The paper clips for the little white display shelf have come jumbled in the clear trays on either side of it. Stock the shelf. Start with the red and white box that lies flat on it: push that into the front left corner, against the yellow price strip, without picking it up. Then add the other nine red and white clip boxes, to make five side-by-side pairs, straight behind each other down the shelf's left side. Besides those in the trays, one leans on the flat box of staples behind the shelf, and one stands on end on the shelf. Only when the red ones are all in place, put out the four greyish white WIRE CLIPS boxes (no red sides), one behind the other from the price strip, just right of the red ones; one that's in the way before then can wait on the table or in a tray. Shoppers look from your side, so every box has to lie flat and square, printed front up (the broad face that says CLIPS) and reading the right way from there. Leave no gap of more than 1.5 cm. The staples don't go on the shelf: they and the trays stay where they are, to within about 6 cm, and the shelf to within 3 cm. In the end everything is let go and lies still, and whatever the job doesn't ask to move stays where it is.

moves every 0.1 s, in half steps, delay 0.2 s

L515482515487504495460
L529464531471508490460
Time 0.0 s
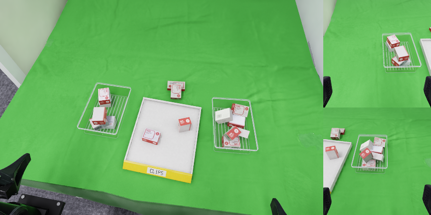C559 R564609262503551586600499497100 L418607289518543588598503478100

L544456546463510487460
L554456554460512486460
L546472541469508490466
L550480545472506492483
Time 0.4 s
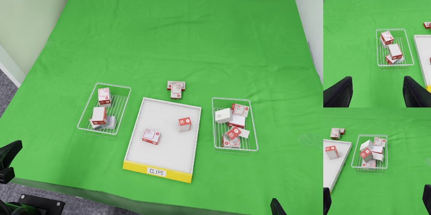C559 R564609262503551586600499497100 L422602294523555580597497475045

L554486550471504496495
L557488549470504494500
L562494550471502496500
L562502552471502500500
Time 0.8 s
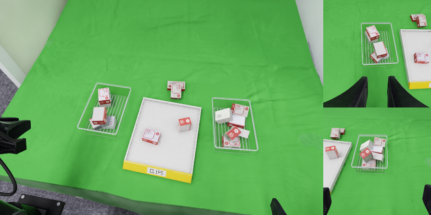C559 R564609262503551586600499497100 L431599302529567568595488471020

L572508552469504498500
L576516549469502498500
L579520545471502500500
L578524541472502502500
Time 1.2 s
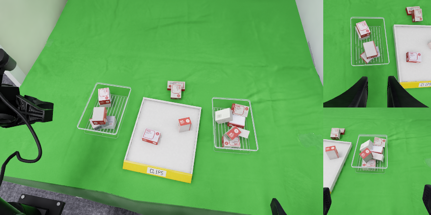C559 R564609262503551586600499497100 L442599312530578555595484471020

L579530536474502503500
L578536532474500503500
L580542528476500503500
L577544525478500505500
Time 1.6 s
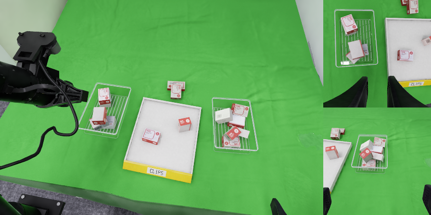C559 R564609262503551586600499497100 L453604318528585544595483472020

L578546520478500505500
L578548520478500505500
L577552514479500507500
L574556511481500506500
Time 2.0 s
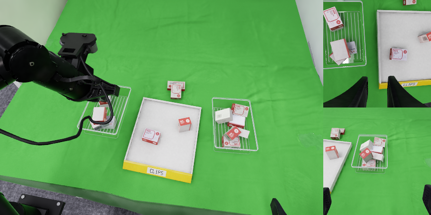C559 R564609262503551586600499497100 L464611322525591533595484474020

L573560505481498508500
L570562502481498508500
L569564498483498508500
L565566497484498510500
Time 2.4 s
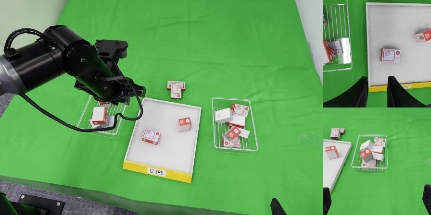C559 R564609262503551586600499497100 L477622325520595523596486475020

L564568493484498510500
L561568489484498510500
L558570486484498512500
L555572480486498511500
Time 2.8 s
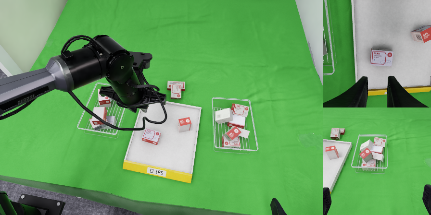C559 R564609262503551586600499497100 L487633325515598515596489476020

L552574477486498511500
L546572478488498511500
L536552484491498506500
L527542484491498506500
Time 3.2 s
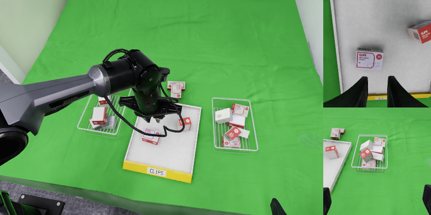C559 R564609262503551586600499497100 L495645322508599509597494477020

L525536484493498506500
L525536484493498506500
L521532483495498505500
L517528484495498503500
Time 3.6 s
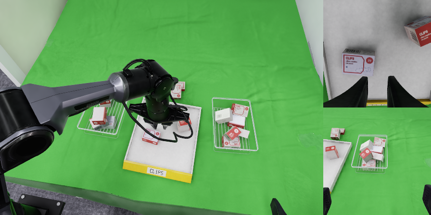C559 R564609262503551586600499497100 L499651321505600506597497477020

L514522487
L514520489
L514518489497498503500
L516518490
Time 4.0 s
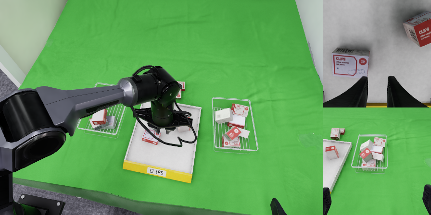C559 R564609262503551586600499497100 L500655319503600504597498477020

L514518491497498503500
L510512492
L507508492
L505504493
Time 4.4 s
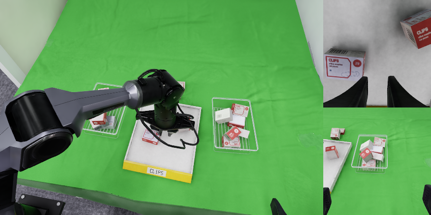C559 R564609262503551586600499497100 L502657319502600504597499477020

L505504493
L505504493
L505504493
L503502495
L502500498
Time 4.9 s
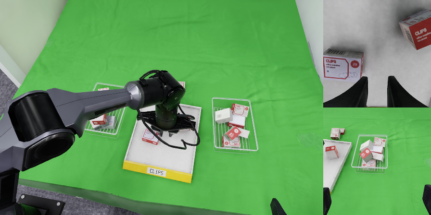C559 R564609262503551586600499497100 L502658319502600503597499477020

L502500498
hold
hold
hold
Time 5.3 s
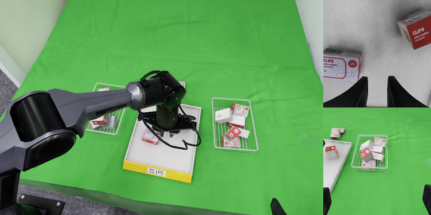C559 R564609262503551586600499497100 L503658318502600503597499478020

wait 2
L502530500
L506560499499502496500
L506564499
L490554502
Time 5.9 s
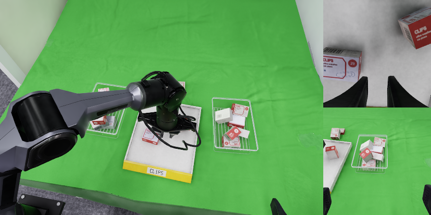C559 R564609262503551586600499497100 L503661318501600502598499478020

L477540507
L462524514
L453512518
L460500525
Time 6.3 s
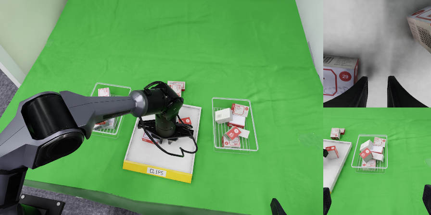C559 R564609262503551586600499497100 L500669317501600501597499477020

L471494529
L492492551
L505492573
L510492565
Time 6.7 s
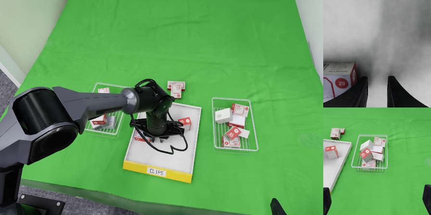C559 R564609262503551586600499497100 L495670321502600501597498477020

L474498552502500502500
L441502541
L447504528
L444500516
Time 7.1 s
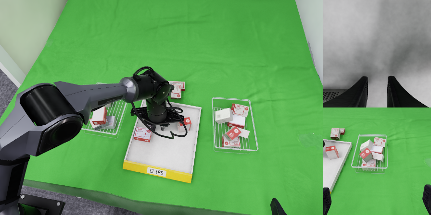C559 R564609262503551586600499497100 L494669330503600502598498478020

L442496506
L454494483503504497500
L467494468503504497500
L477494458
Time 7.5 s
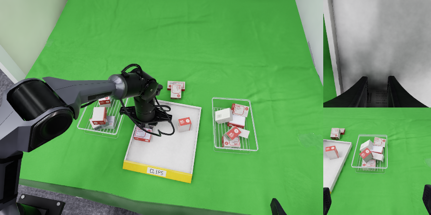C559 R564609262503551586600499497100 L485670330501600500598499479020

L481496451
L487496450
L489496455
L491496465
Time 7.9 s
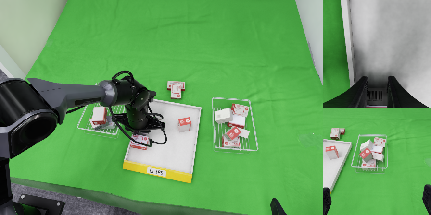C559 R564609262503551586600499497100 L481670322501600501597499477020

L493496479
L494498483
L497496484
L494496483
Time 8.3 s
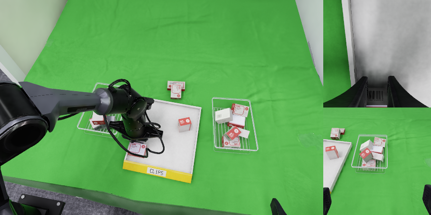C559 R564609262503551586600499497100 L480670317501600501597499477020

L494496481
L494498483
L496498482
L497498486
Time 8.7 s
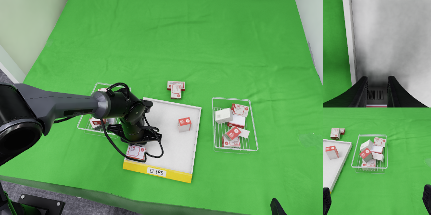C559 R564609262503551586600499497100 L479670314501600501597499477020

L498496492
L499496496
L498498498
L498498498
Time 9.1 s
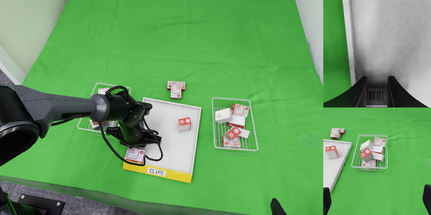C559 R564609262503551586600499497100 L478670313502600501597499477020

L498498498
L498498498
hold
hold
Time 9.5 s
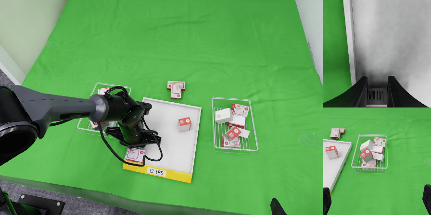C559 R564609262503551586600499497100 L478670313502600502597498477020

hold
hold
L501482504
L502464510
L502446512
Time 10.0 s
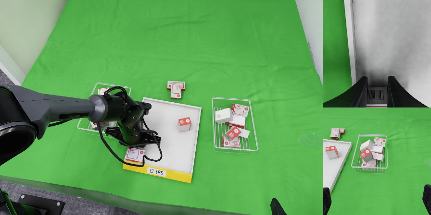C559 R564609262503551586600499497100 L478669313503600502597498477020

L504434511
L529442522509494502500
L554454532517488505500
L570462540524484505500
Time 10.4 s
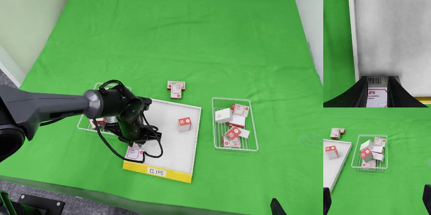C559 R564609262503551586600499497100 L479662313503600502597498478020

L575474537526480507500
L576480533528478506500
L565486527526478507500
L568488522528476504500
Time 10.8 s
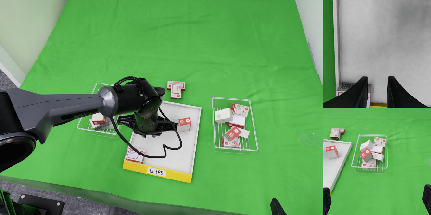C559 R564609262503551586600499497100 L493655319501599516599501487020

L572488522529474502500
L557490517525480501500
L552492514525480501500
L547494510524480499500
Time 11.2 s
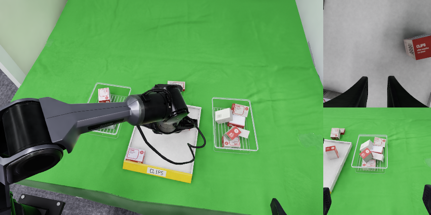C559 R564609262503551586600499497100 L505653320498595530600503499020

L547496508524480499500
L534496507518484500500
L528498506516486499500
L522498508514488499500
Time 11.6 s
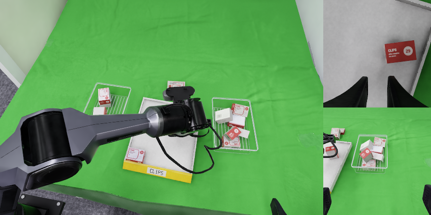C559 R564609262503551586600499497100 L512653320496592539600501508020

L522500506514488499500
L520500506514490499500
L518498506514492499500
L518498506512492499500
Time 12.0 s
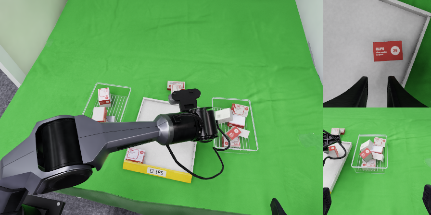C559 R564609262503551586600499497100 L516653320494589545599499514020

L518498506512492499500
L514498507510492500500
L508498507508494500500
L502498508506496501500
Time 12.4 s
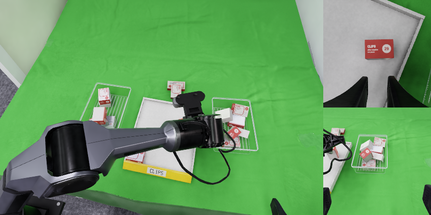C559 R564609262503551586600499497100 L519653319494587549598497518020

L500498510
L500498510
L500500510
L500500508
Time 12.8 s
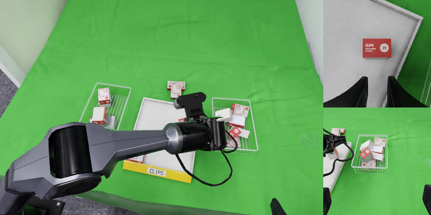C559 R564609262503551586600499497100 L520653319493586550598497519020

L499500506
hold
hold
hold
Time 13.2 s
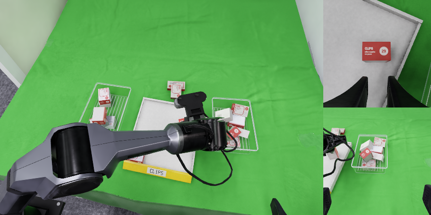C559 R564609262503551586600499497100 L520653320493586551598497519020

hold
L499518515500500500534
L497534525500500500534
L499534523500500500521
L499534525
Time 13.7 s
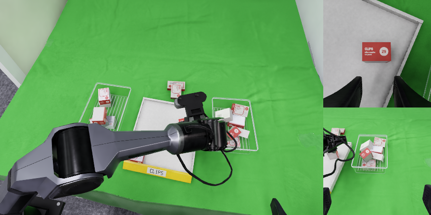C559 R564609262503551586600499497100 L519654320492585551598498519041

L500534520
L500534520
L501524512
L498522511
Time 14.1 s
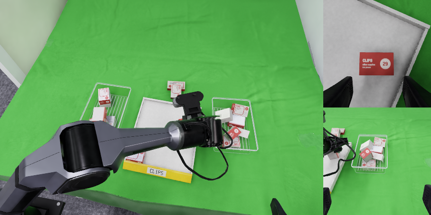C559 R564609262503551586600499497100 L519660325491585551598498520053

L498520509
L498522511
L498522511
L498522511
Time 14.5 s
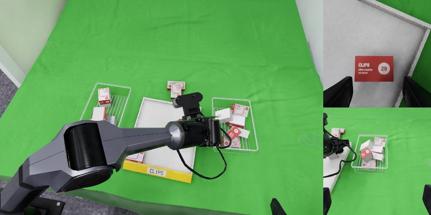C559 R564609262503551586600499497100 L519663326492585552598497519053

L498520511
L499516506
L499512504
L498508502
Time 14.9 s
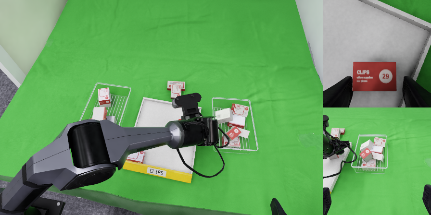C559 R564609262503551586600499497100 L519665328492585552598498520053

L498506500
L498506500
L500506500
hold
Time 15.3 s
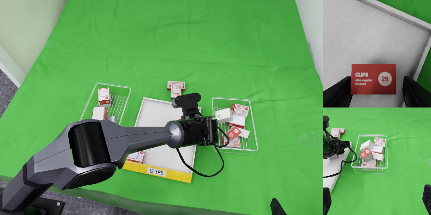C559 R564609262503551586600499497100 L519666328492585552598498519053

hold
hold
hold
hold
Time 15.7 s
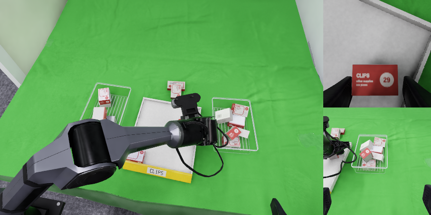C559 R564609262503551586600499497100 L519666328492585551598498519053

hold
hold
hold
R500500500500500500472 L500500500500500500475
R500500500500500500472 L500500500500500500475
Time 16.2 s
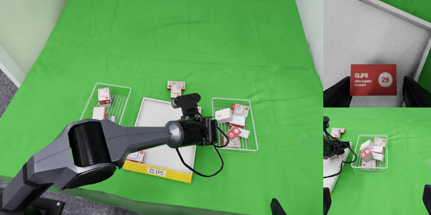C559 R564609262503551586600499497100 L519666328493585551598497519053

R500500500500500500485 L500500500500500500486
L498500500500500500492
L500500498500500500492
L500500498500500500492
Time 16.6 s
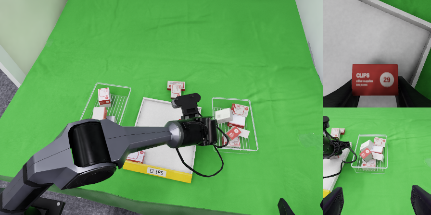C559 R564609262503551586600499497073 L519666328493585551598497519037

hold
R487498507495494505500 L498484500
R474496512490488510500 L498466500
R463494516485484515500 L498450500
R459490517485482517500 L500436500
R457490517485482517500 L491440494492510502490
R457490517483480516500 L479448490482522504490
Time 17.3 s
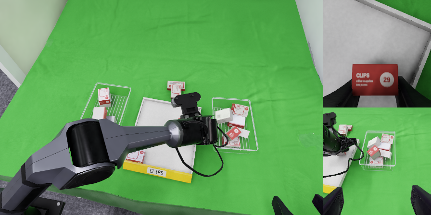C559 R560609264496556583600505502073 L518664328492585551598498519037

R457490519483480516500 L470458484475532505490
R457488519483482516500 L465464481471536506490
R457488517483482518500 L468466476470538502490
R455488518483482518500 L474464473471540500490
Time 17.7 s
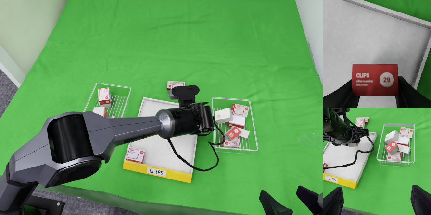C559 R553608267480563575598516512073 L513657326493591542600505505037

R455488520483484518500 L478460472474540495490
R455488520484484520500 L480458472476542491490
R455488520484484520500 L482456471477542488490
R457488521483484518500 L482456471479542486490
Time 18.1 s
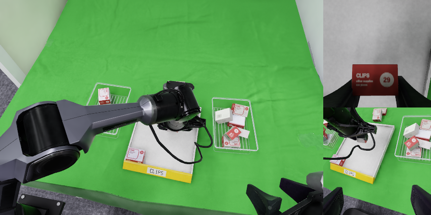C559 R547607269469566568595526518073 L507653323498596529599506486037

R457486521483484518500 L485454468482542481490
R456486522484484520500 L487452468483544479490
R456486524484486520500 L489450468487544476490
R454486522484484520500 L491448469488544474490
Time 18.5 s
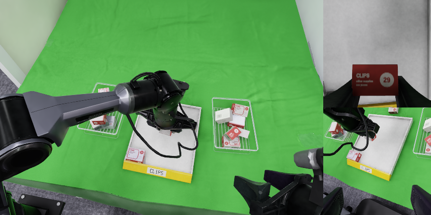C559 R539605273456569558589539522073 L502647318510599513592496461037

R454486524484486520500 L492446471492542471490
R454486526482486520500 L494446471495542468490
R454486526482486520500 L496444472499540467490
R455486528484488522500 L496442472501540465490
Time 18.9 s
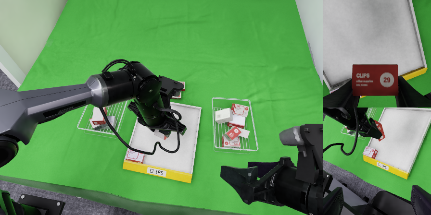C559 R533604276446569549584549524073 L498642314522597503581483444037

R454488526484488522500 L499440474505538464490
R454488526482488522500 L499440476507536464490
R455488530482488522500 L499440476511534463490
R453490530482488522500 L497440478512534461490
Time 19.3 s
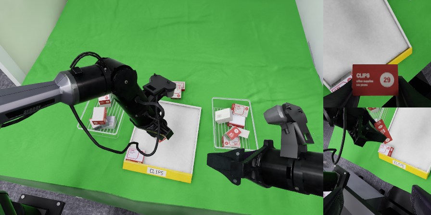C559 R526602281436566539576561522073 L496635310537593496564471429037

R453492530482488522500 L498438480516532460490
R453492530482488522500 L498438482520530459490
R454492532482490522500 L499436484522528461490
R454494532482490522500 L499436486524526460490
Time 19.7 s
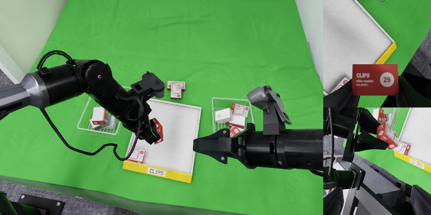C559 R519602286427562528567572518073 L494628306553585492543465417037

R454496534482492522500 L498436488529524461490
R455498536482492522500 L498438490531522461490
R456500536482494522500 L496440493531518465490
R462500533486494519500 L497446495528514468490
